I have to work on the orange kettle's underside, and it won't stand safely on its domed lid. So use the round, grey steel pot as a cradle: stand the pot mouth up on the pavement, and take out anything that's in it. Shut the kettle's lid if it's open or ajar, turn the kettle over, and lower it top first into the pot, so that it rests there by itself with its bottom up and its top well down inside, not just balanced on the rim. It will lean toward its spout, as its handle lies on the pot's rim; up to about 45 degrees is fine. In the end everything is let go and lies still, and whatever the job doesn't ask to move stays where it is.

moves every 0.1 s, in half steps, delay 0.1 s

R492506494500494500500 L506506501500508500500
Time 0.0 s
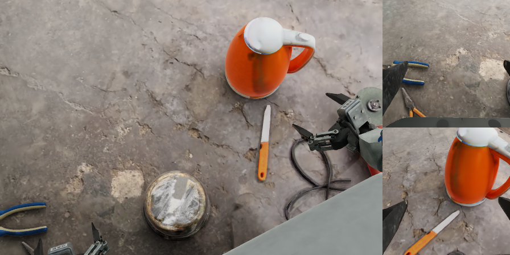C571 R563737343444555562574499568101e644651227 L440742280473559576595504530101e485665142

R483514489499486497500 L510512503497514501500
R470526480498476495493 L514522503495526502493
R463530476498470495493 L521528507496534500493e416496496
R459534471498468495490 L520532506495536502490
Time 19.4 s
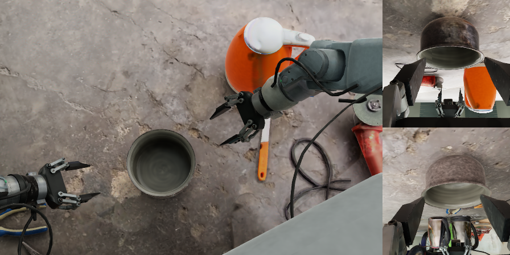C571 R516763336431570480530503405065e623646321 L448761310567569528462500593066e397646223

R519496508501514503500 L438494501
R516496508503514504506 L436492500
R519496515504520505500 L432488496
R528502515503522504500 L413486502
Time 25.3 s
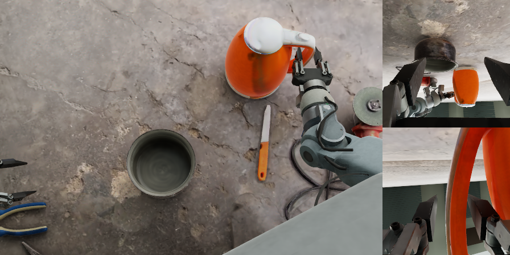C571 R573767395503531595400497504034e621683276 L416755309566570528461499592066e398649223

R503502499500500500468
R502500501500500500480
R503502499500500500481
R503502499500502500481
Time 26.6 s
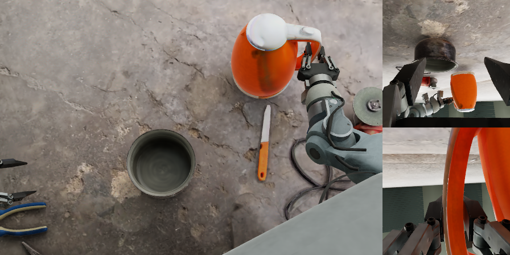C571 R575758394504532594400498505019e627680273 L416755309566570528461499592066e398649223

R490482511
R491482509
R494486508
R494490506
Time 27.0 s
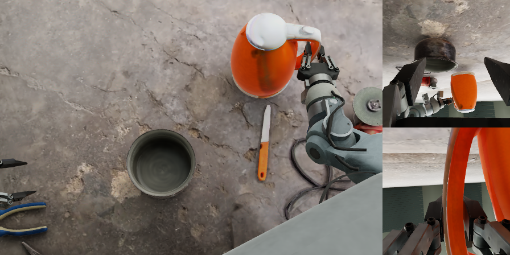C571 R574757394504532595400498505019e627680273 L416755309566570528461499592066e398649223

R498494504
hold
hold
hold
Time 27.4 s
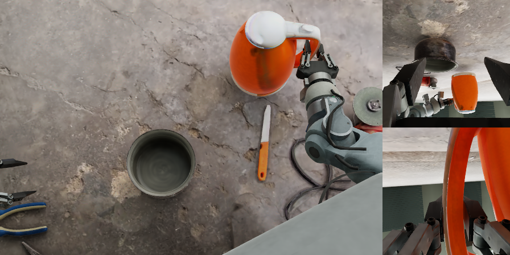C571 R574756395503531595400497505019e627679273 L416755309566570528461499592066e398649223

hold
R500474500
R500446500
R497430501501496507490
R494428499501492516490
R492446494500486525490
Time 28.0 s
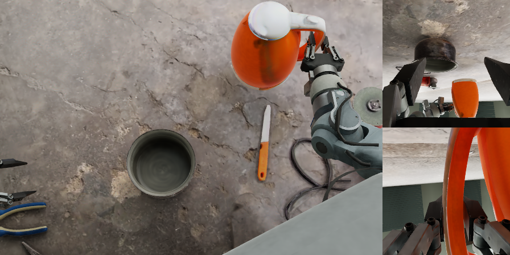C571 R574746395501531595400494503019e632674273 L416755309566570528461499592066e398649223

R489462492501482532490e536468471
R489474487500482534490e527478462
R492478485499486536490
R486474484499484536490
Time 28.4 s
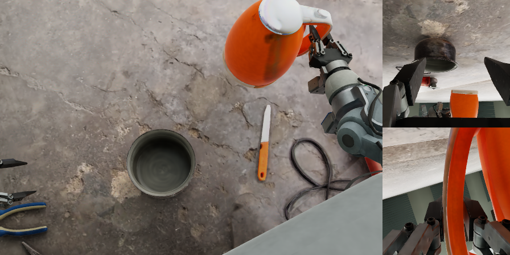C571 R571738393483529594405471491019e639668269 L416755309566570528461499592066e398649223

R483476482497484535490
R478480477496484534490e505498460
R477482474496484534490e499508454
R476488472493484535490
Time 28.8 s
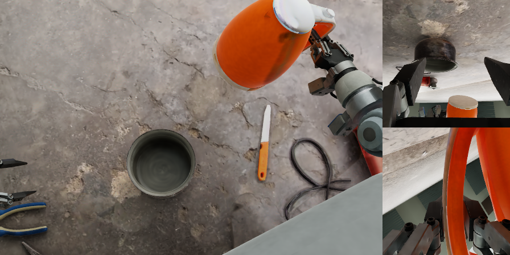C571 R566732390465523591417448481020e642665264 L416755309566570528461499592066e398649223

R476490472491484534490
R469490468489484535490
R465492463489484535490
R462490460489484535490
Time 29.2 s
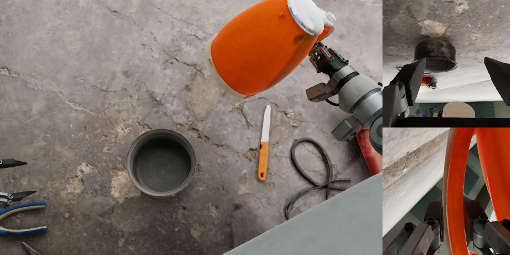C571 R560729384449518584435428476020e642665260 L416755309566570528461499592066e398649223

R461492459487484534490
R459490458484484535490
R457490457484484535490
R454488453484484535490
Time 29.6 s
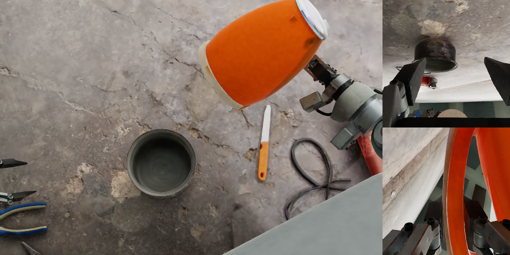C571 R551726376436511576457413477020e642666258 L416755309566570528461499592066e398649223

R451490452482484534490
R446488449480484534490
R446488449480484534490
R442486447478482534490
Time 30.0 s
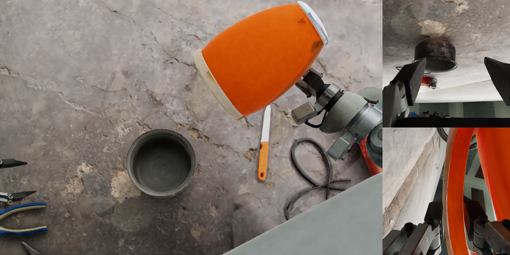C571 R542723367427504568480403484020e640668257 L416755309566570528461499592066e398649223

R442486447478482534490
R443482445476484533490
R441484444474484532490
R463488463484490521490
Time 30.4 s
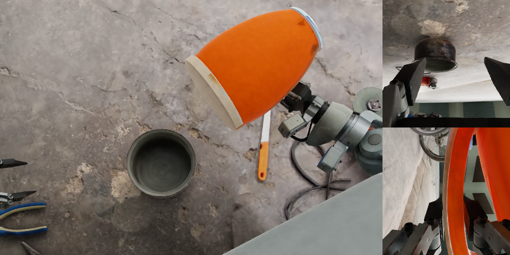C571 R532721358420498560502400499020e638670256 L416755309566570528461499592066e398649223

R461488463484490521490
R452484454477486526490
R461488462483488518490
R461488462482490517490
